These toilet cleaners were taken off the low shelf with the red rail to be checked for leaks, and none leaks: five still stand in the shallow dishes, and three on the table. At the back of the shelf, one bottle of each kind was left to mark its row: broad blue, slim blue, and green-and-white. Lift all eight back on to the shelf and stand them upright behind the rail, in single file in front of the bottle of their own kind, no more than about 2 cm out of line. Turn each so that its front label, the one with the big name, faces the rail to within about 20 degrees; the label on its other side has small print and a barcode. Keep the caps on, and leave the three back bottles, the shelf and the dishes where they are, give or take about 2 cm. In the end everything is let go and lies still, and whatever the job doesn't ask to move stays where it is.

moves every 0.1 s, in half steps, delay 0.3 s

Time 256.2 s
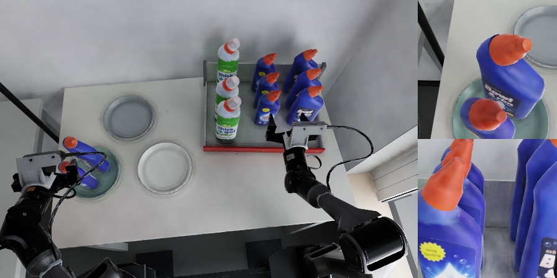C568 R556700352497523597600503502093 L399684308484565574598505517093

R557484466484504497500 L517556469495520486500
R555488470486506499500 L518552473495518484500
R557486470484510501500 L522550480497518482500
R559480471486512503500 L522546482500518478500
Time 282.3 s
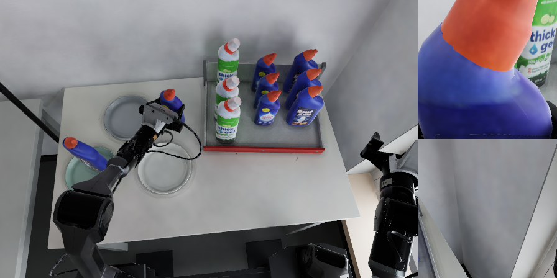C568 R605659311540546579589501454093 L470706367546521587588500453068

hold
hold
hold
hold
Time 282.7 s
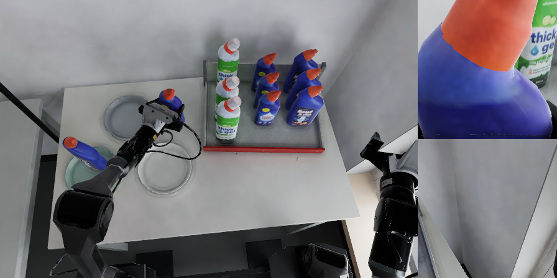C568 R605659311540546579589501454093 L470705367545520587589500454068

L514488481
L527472462500496500490
L547452436500494500490
L561440421498490500490
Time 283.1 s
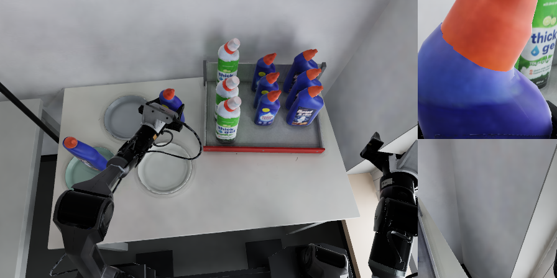C568 R605659311540546579589501454093 L470705367545520587589500454068

L559442420498490502490
L552450426496490504490
L543464437496492504490
L539474443496494506490
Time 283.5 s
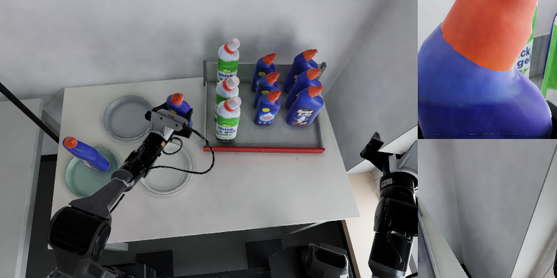C568 R605659311540546579589501454093 L479695357543518589590500457068

L538480447496494506490
L538482449495496508490
L542482453497498510490
L546482456497498510490
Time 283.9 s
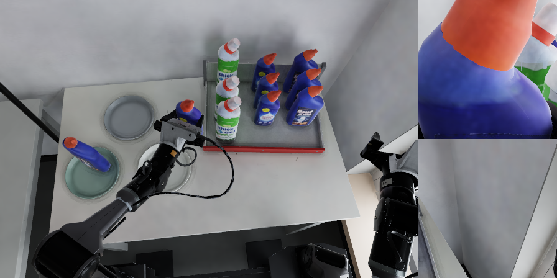C568 R605659311540546579589501454093 L486686347538517591592498461068

L563488469499498510490
L574494480501498510490
L589506489501496510490
L603520494499498512490
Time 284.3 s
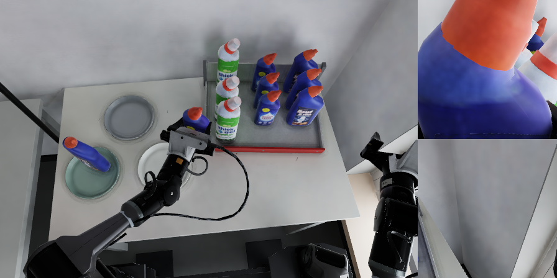C568 R605659311540546579589501454093 L492681338533519592594496467068

L613528495499500514490
L591526495501506516490
L595522496503508514490
L604520498505508514490
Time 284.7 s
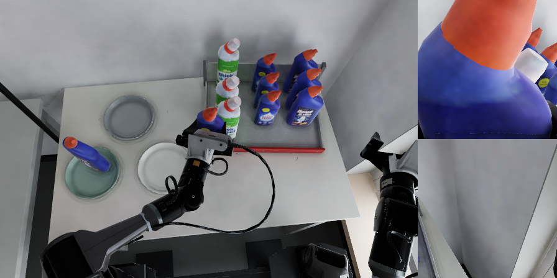C568 R605659311540546579589501454093 L502678336524519595597494476068

L613516497507508513490
L621518498507510513490
L622518502507510513490
L606512505509514513490
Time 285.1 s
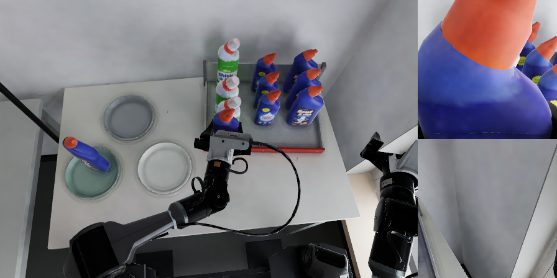C568 R605659311540546579589501454093 L512681337516522596599494485068

L605512511509516513490
L609510519511516511490
L612510531513516509490
L611512537513516509490
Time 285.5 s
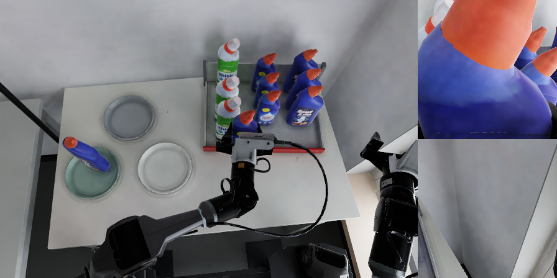C568 R605659311540546579589501454093 L523686337509524597600495492068

L603512546513518509490
L594508556515520509490
L579504565517522509490
L571496570519522508490
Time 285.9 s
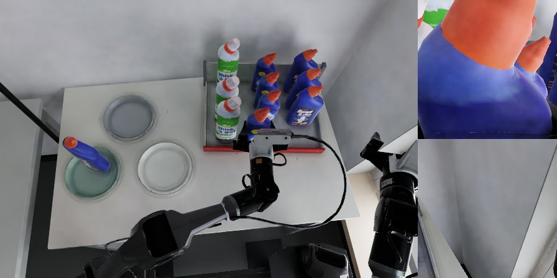C568 R605659311540546579589501454093 L534692342503526596600495498068

L558480555519524508490
L552462532521526508490
L547448518524528506490
L552442508522530502490
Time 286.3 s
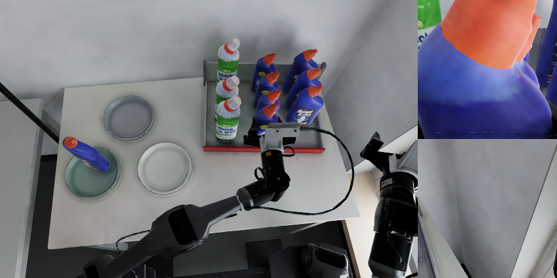C568 R605659311540546579589501454093 L540700349500529596600497501068

L554442506522530502490
L552442506522530502490
L550444506522528502490
L546448506520526502490
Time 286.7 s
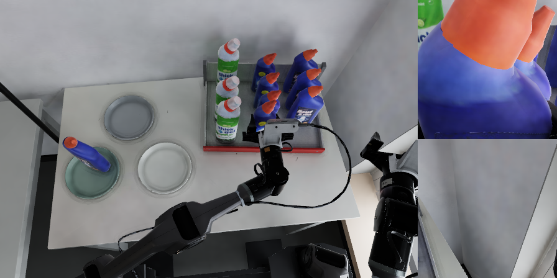C568 R605659311540546579589501454093 L539703353498529596600499503068

L536456505516520503490
L528470502512516503490
L520498502508510503490
L512522501506506502490
